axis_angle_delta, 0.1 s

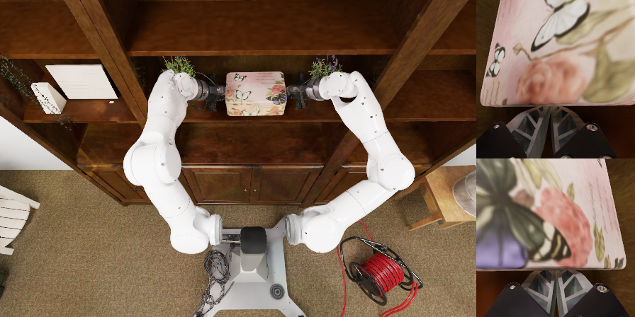R 568 -155 475, 54 50 -67, 79 -3 61, 0. L 563 107 473, 51 -51 -69, -81 -2 -59, 0. Camera -187 41 1264, 49 1 -87, 0 -100 -1

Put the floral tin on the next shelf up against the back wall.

right position: 2.8 1.9 0.4; rotation: 0.19 -0.22 0.96 2.6; gripper: 0.0
left position: 3.2 -2.2 0.9; rotation: -0.57 -0.36 -0.74 2.7
